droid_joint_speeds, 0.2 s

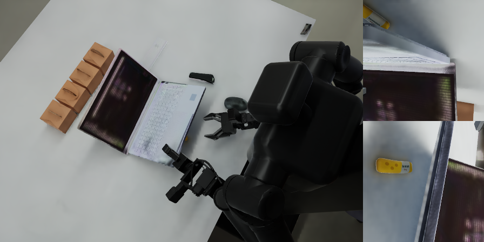R joints 35 -28 38 -118 -1 5 -15, 224 -14 49, 78 47 -41, 52 -85 0, 68. L joints 46 22 -11 -142 107 -13 30, 294 159 132, 79 -28 -54, 58 8 81, 63. Camera 135 360 1325, 14 -26 -95, -87 -48 0

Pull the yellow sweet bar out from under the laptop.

[-0.18, 0.16, 0.10, 0.11, 0.04, 0.08, 0.05, 0.37, 0.00, 0.00, 0.00, 0.00, 0.00, 0.00, 0.00, 0.42]
